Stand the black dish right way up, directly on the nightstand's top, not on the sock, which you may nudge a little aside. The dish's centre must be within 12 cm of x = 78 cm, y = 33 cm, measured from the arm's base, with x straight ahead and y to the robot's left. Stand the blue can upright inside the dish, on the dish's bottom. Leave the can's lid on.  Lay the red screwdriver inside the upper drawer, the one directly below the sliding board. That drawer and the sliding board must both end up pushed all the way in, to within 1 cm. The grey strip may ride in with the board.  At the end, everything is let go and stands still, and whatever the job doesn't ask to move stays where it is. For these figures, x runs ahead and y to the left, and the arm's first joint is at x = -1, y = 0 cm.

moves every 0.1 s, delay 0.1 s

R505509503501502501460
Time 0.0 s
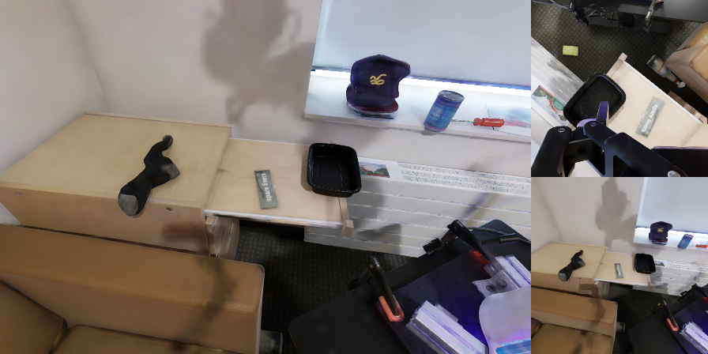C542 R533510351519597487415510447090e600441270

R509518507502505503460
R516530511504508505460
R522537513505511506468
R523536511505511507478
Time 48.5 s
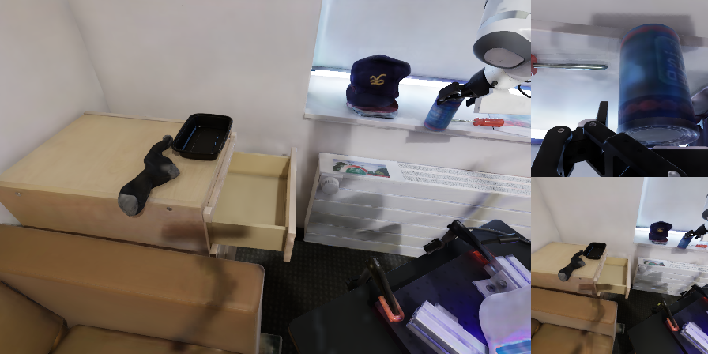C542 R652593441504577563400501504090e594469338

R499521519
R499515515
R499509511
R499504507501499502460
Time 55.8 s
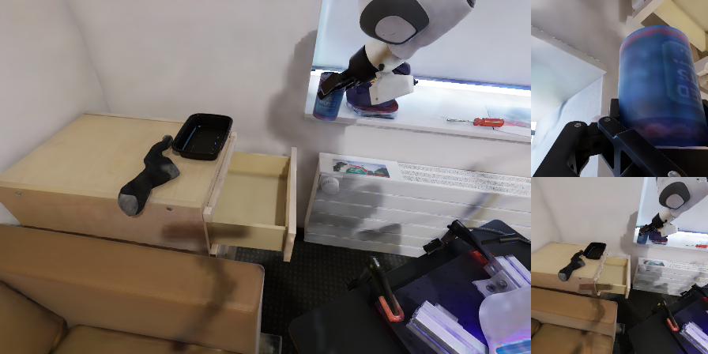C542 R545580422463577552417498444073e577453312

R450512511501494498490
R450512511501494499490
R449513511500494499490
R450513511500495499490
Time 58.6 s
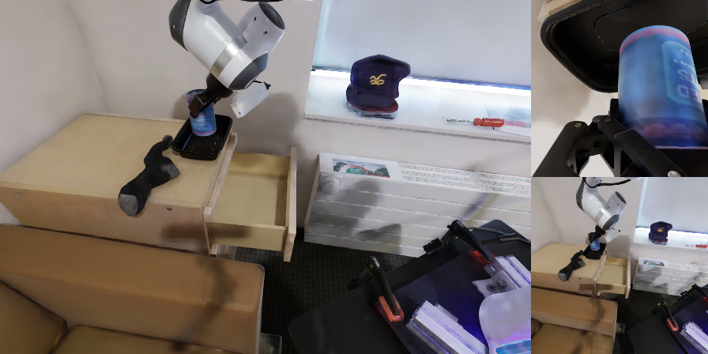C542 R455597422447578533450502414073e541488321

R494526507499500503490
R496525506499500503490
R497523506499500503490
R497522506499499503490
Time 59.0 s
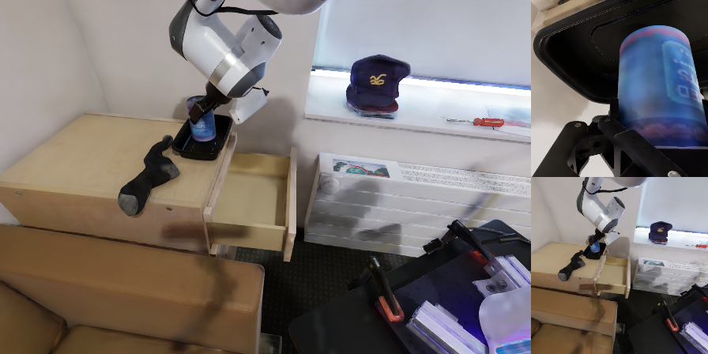C542 R454601422447578533450502414073e540492322

R498522506
R498522505
R499523505
R498521505
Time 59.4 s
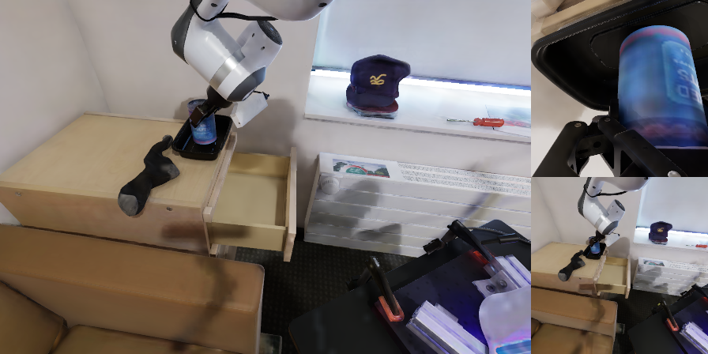C542 R455604422447578532450501413073e540493323

R498518505
R497515506
R497513506
R497512506
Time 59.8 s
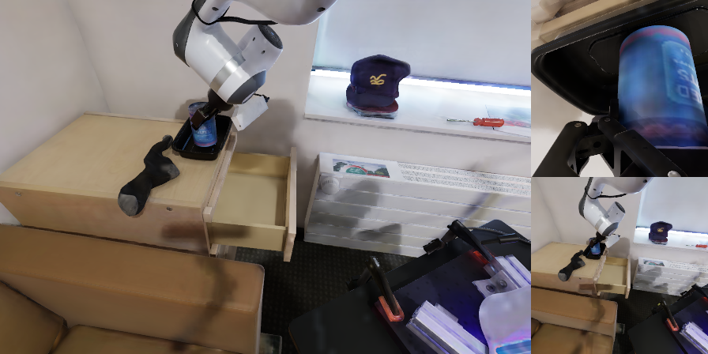C542 R455606422446578532450501413073e540494324

R497513505
R498513505
R498513505
R498513505
R498513505
R498513505
R498513505
R499512505
R499509505
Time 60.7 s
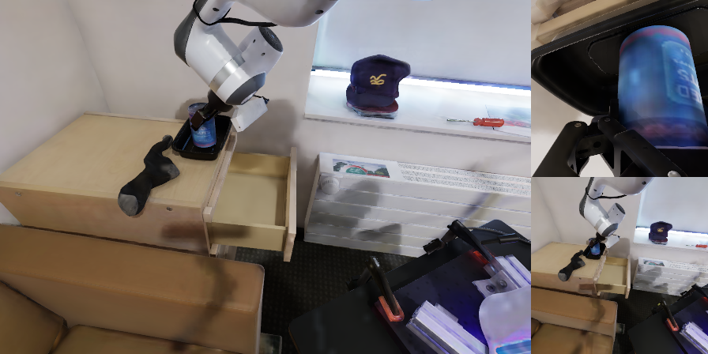C542 R454607422445578531450500413073e540495324

R499505503
R499504500
R499504499
R499504498
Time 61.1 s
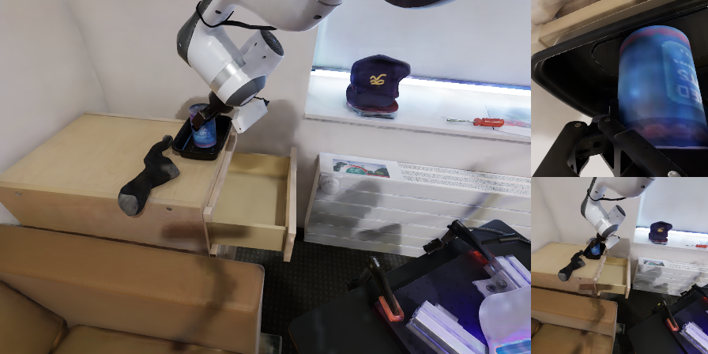C542 R454608423445577532450500413073e540497326

R499504498
R500504498
R500504498
R500503498
R500503498
R500503497
R500503498
R500503498
R500503497500500500517
R500503498500500500517
R500503498500500499517
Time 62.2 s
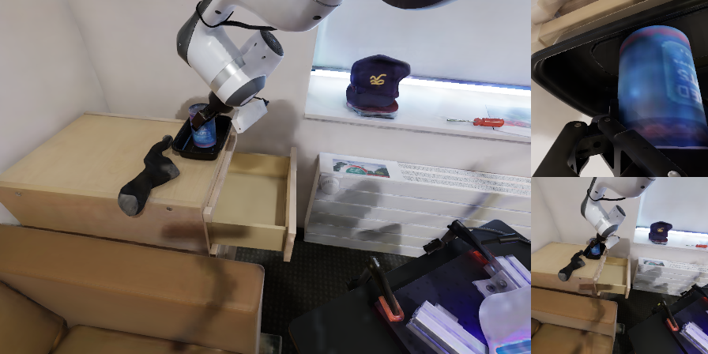C542 R454608423444577532450500414076e540497326

R501504498500500499511
R502505497
R502506497
R502506496
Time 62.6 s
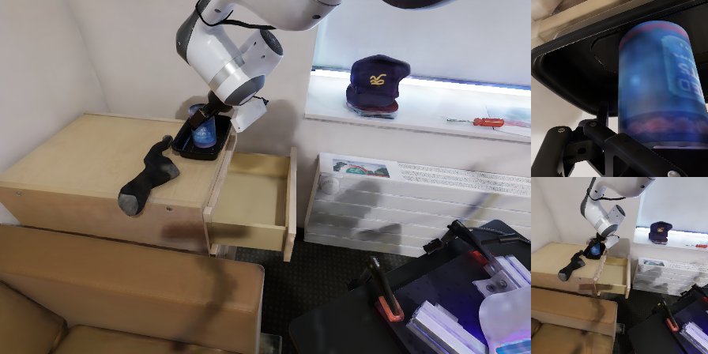C542 R453607424444576532450500414090e540497326

R502506496
R502506496
R502506496
R502506496
R502506496
R508497494
R513487491
R519477487
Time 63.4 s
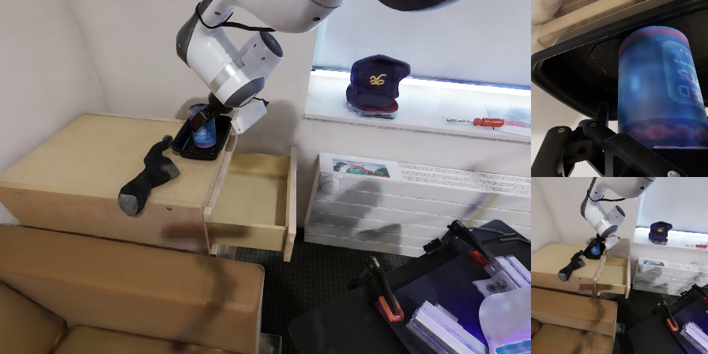C542 R454608424445577532449500414090e540497325

R523469482
R528462478
R531458475
R539452471
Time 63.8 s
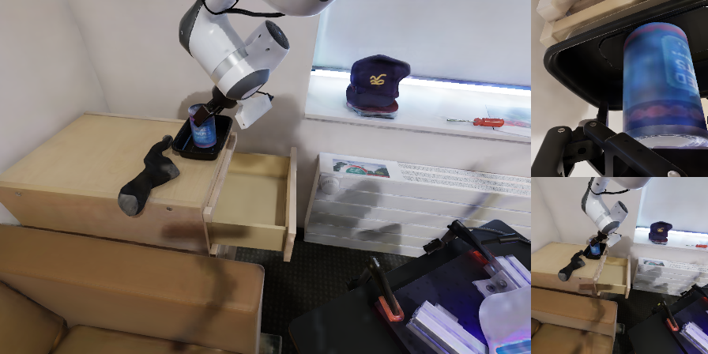C542 R458602422445576534449501414090e543490324

R546448468498498499500
R552453469498497499500
R556459472497497498500
R556468474497497498500
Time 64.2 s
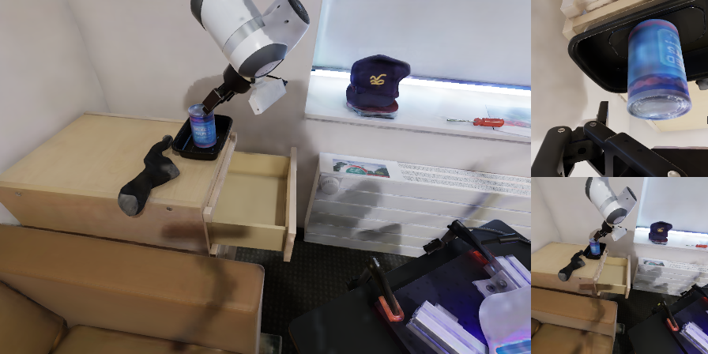C542 R467589419446576535449502414090e549477320

R557478478496496497500
R557486482496494496500
R556491485496494496500
R557494488496494496500
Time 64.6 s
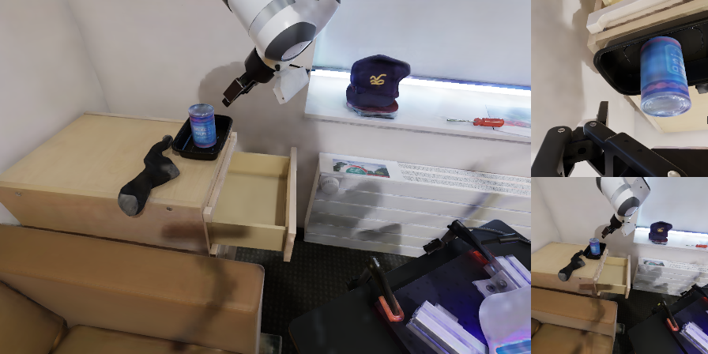C542 R482584418448578534449504414090e557467317

R557494489496494496500
R555494489495493496500
R555493489495493496500
R555493489496494496500
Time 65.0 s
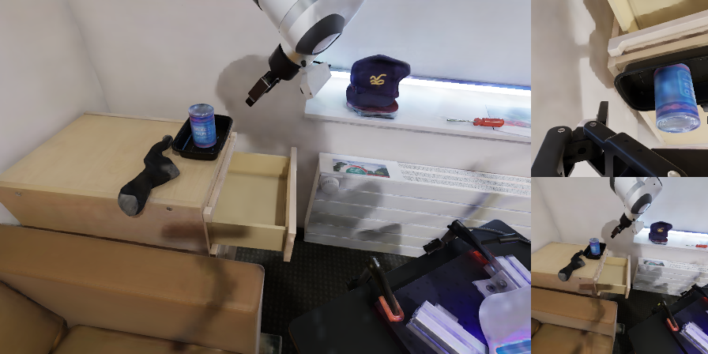C542 R497583419451581532452506412090e562463317

R554493488496495496500
R553493487496494496500
R553493487495494496500
R552493487495494497500
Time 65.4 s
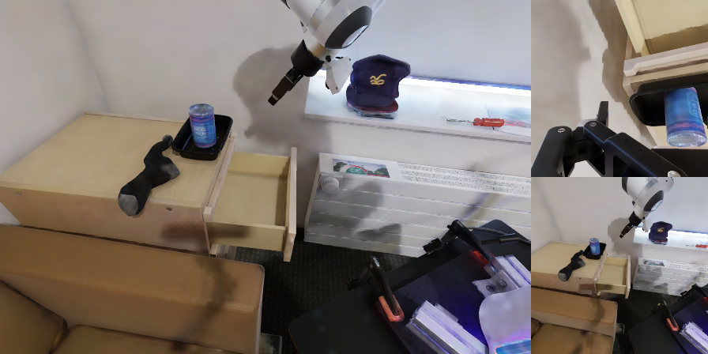C542 R511583421455584530455508411090e567459316

R553493488495495497500
R554493488495495497500
R552494487495495497500
R552494487495494497500
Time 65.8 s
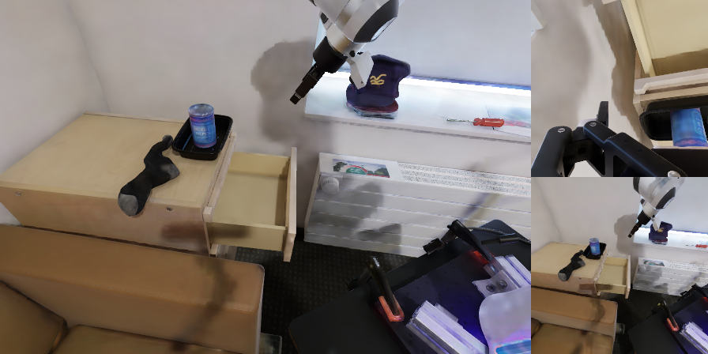C542 R526582423458587528458509410090e572457316

R552494487496494497500
R551494487496495497500
R551494487495495497500
R551494487495495497500e527488493
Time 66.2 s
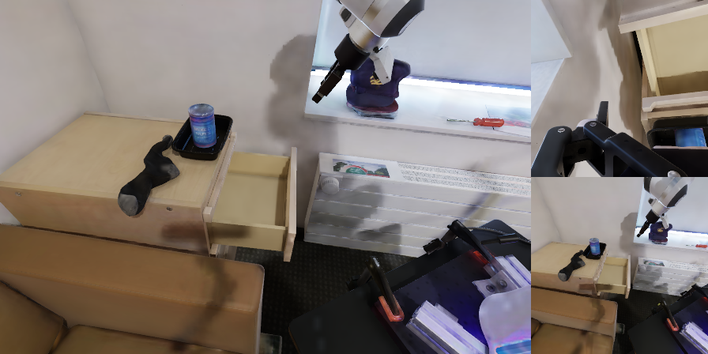C542 R541582424462589526461510409090e576455316

R550494487495495497500e526489494
R550494487495495497500
R549494487495495497500
R547495486495495498500
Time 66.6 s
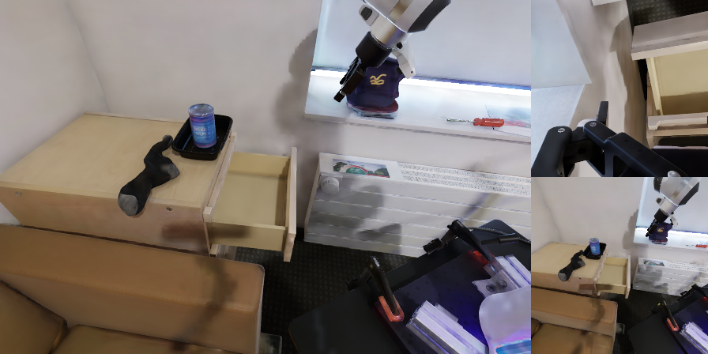C542 R556581426466591524464511407090e581454317

R548495487495495498500
R550496487495496497500
R549496488495496497500
R548496489495496497500
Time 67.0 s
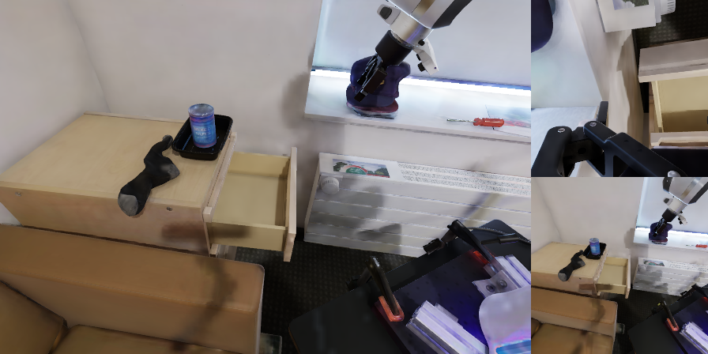C542 R570581427470593522467511406090e585454317

R548496491495495498500
R547495492496495498500
R548496494496496497500
R549498495495496497500
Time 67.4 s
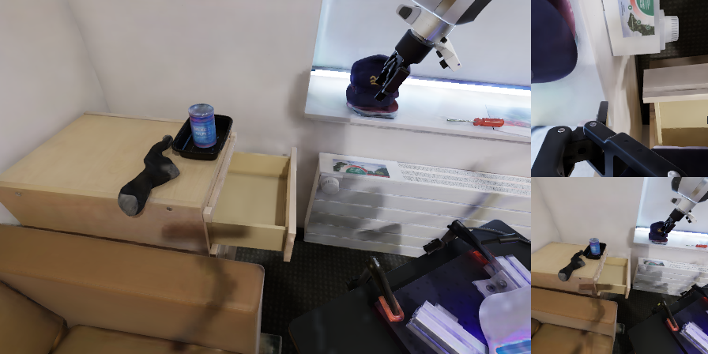C542 R584580428473594520471512405090e588453318

R547499496495496497500
R548501497495496497471
R550503498495496496471
R549504498494496496474
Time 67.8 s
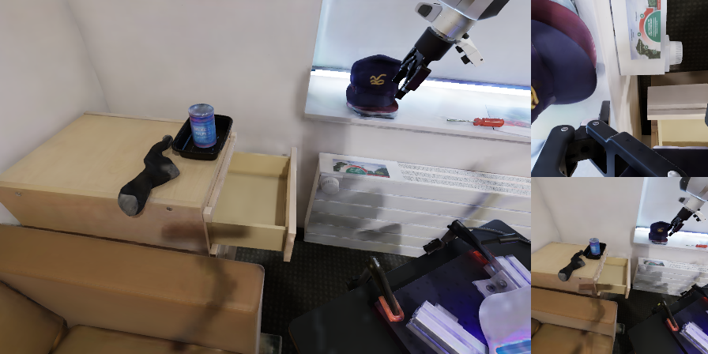C542 R598579429476595520474513404081e591454320

R550504499494496496484
R550504500494496496493
R550504500494496496500
R550504500494497496500e514510515
